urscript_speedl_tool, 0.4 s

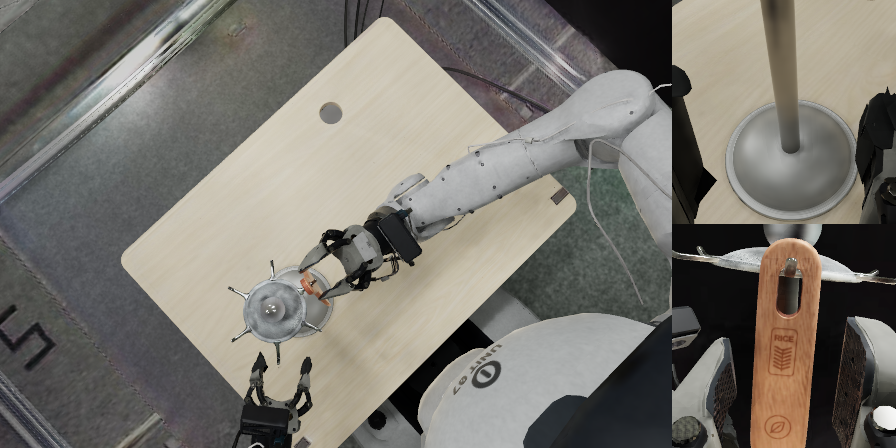R -29 729 9, -70 -50 -51, -56 -7 83, 43. L -86 875 -118, 9 18 98, 99 5 -10, 65. Camera 1082, 0 99 13, 100 0 0

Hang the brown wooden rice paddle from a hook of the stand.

speedl(in_tool([0.041, -0.001, -0.066, 0.01, -0.02, 0.00]), a=5) # right
rq_move(140) # right
speedl(in_tool([0.000, 0.000, 0.000, 0.00, 0.00, 0.00]), a=5) # left
rq_move(114) # left
